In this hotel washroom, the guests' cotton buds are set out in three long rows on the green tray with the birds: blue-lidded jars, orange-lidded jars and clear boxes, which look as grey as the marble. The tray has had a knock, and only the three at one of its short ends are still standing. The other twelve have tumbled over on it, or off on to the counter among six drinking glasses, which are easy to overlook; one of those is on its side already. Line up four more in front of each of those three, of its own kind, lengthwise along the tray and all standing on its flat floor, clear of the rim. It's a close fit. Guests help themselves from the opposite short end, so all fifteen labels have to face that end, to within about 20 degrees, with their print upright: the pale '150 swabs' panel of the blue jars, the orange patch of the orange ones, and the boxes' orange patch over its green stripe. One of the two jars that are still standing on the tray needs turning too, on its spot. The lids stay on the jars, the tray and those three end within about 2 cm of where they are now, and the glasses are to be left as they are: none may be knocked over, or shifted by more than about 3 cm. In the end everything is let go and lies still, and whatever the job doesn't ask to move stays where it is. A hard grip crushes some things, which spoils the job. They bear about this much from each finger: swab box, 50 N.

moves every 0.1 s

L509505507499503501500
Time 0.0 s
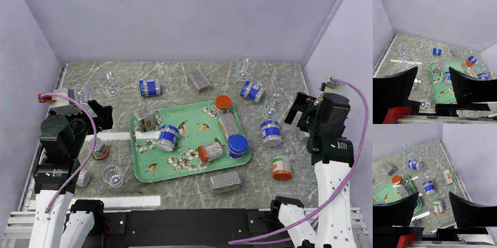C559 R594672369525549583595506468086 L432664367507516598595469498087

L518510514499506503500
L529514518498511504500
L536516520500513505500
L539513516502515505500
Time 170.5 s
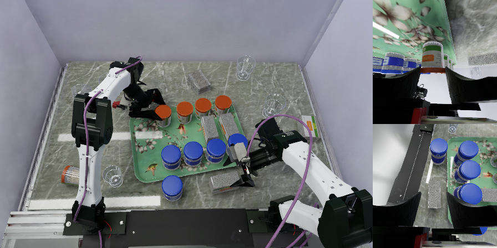C559 R533709329416550480477499597071 L476720399544590492519500598075

R503528500 L501498500500500499519
R503526500498501497500 L501498500
R502520502 L501498500
R501518502
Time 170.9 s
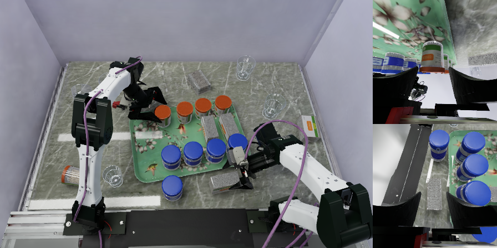C559 R533715330416550480477500597071 L476720399544590492519500598085

R501518500 L501498500
R502518499 L501499500
R502517499 L502488502501500499500
R502516498 L502477504503500499500
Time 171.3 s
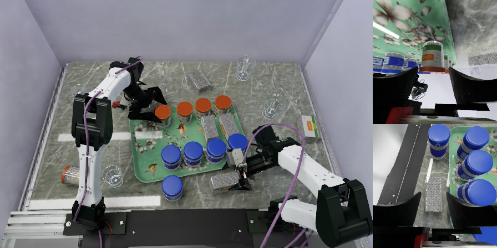C559 R533718330416550480477500597071 L476719399544590492519500598085

R502515498 L502462501503501499500
R502514498 L502453497503502499500
R502511498 L501462494
R502511498 L503474479501508502500
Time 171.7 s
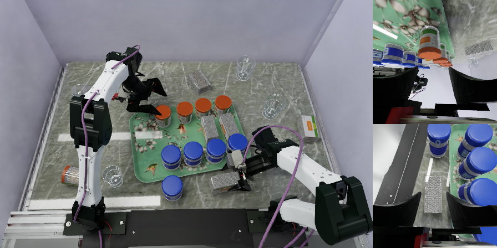C559 R533721330416550481477499597071 L477707400544589495519495598085

R502511497 L505486464500514505500
R502512496498500498500 L506493463500516506500
R502512496498500498500 L506495458502519507500
R502511496498500498500 L503495458504520508500
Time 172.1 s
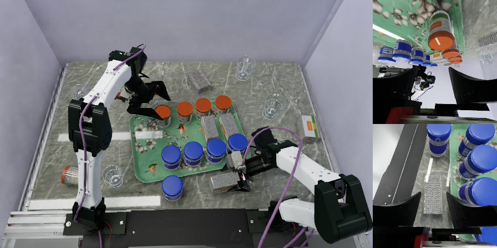C559 R533722330416550481477499597071 L480703390541591491532495595085

R502510497 L500497454505521509500
R502510498 L500497453506521509500
R501509498 L501498454506521509500
R501509499 L501501456507521509500
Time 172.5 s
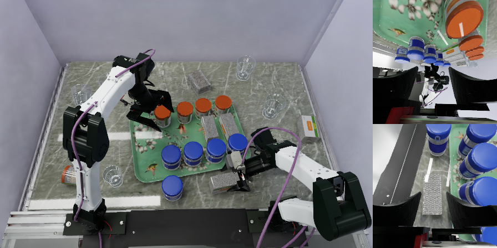C559 R533723331416550481477499597071 L482699375533594489550493586085

R502508498 L501504458507521509500
R502508497498500498500 L501507459507521509500
R502506496 L502507462508520508500
R501504496 L503508464509520508500
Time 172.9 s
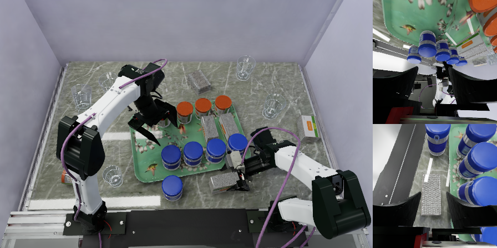C559 R533724331416550481477499597071 L484698360525596487566493575085

R501504496 L503509463508520508500
R501504496 L503510464508520508500
R502504497 L503511464508520507500
R502504496 L503513464508520507500
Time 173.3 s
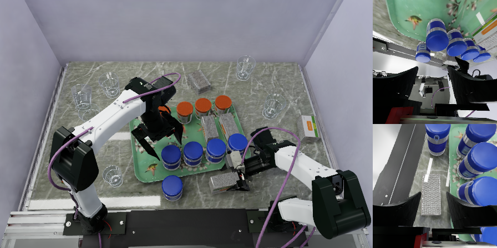C559 R533724331416550481477498597071 L486698346517598488580493560085

R502504496 L503514465509520507500
R501504496 L504515466509520507500
R501503497 L504518471509518507500
R501502498 L504519476508517507500
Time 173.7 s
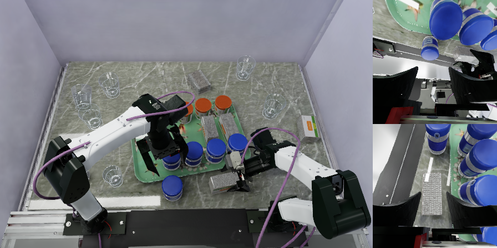C559 R533725331416551481478500597071 L488700334512599491589494545085

L502517489506511506500
L502518493506510505500
L501519494506509505500
L501518495505509505500
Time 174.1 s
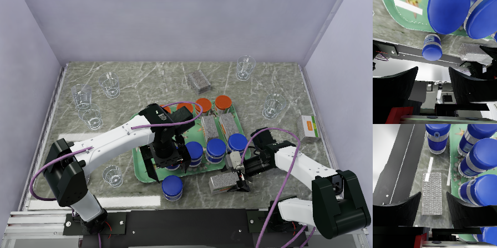C559 R534725331416551481478500598071 L489703327506600493594496534085

R500501499500500501460 L502516494505509504500
R500500499500500501460 L502515497505508503500
R500500499500500501460 L501515499505507503500
R500500500500500501460 L501514499505507503500
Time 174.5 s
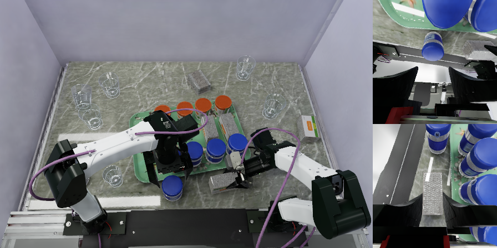C559 R534725330416551481478501597045 L489705324504600495596497528085

R500500500500500501460 L501514500505506503500
R500500500500500501460 L501514500505506503500
L500515502504505504500
L500516504504504504500
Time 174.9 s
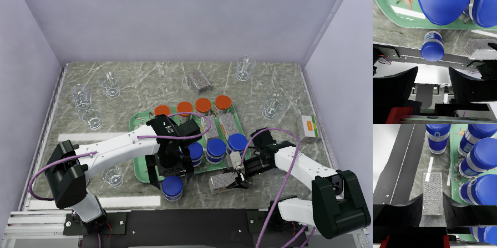C559 R534725330416551481478501597045 L490707323503600496597498525085

L499515506504503504500
L498515505503502504500
L499513505503502503500
L499512504502502503500
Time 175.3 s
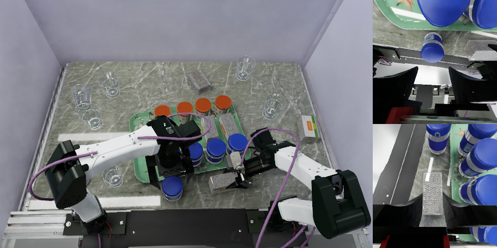C559 R533725330416551480478501597045 L490708323503600497597498525085

L499511504502502503500
L499511504502502503500
L499510504502502503500
L499508503501502503500
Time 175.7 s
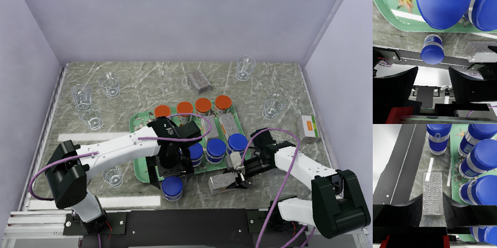C559 R533725330416551480477500597045 L490709324502600499597498524085

L500506502
L500505501
L500502500
hold
